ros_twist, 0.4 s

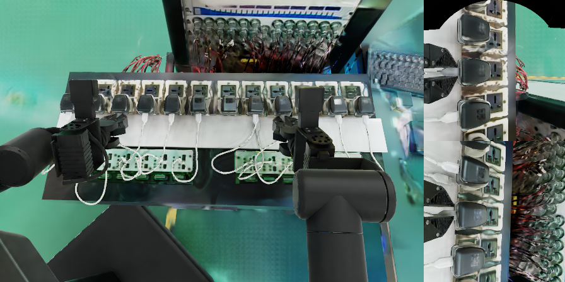R 571 -55 61, 43 51 -74, 76 -65 0, 15. L 263 250 48, 44 45 -77, 72 -69 1, 14. Camera 229 -148 724, 24 26 -94, 73 -68 0

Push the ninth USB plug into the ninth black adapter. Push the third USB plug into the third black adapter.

right_twist: {linear: {x: 0.001, y: -0.001, z: 0.004}, angular: {x: 0.01, y: -0.02, z: 0.00}}
right_gripper: {position: 0.030}
left_twist: {linear: {x: 0.001, y: 0.000, z: 0.005}, angular: {x: 0.00, y: 0.00, z: 0.00}}
left_gripper: {position: 0.027}
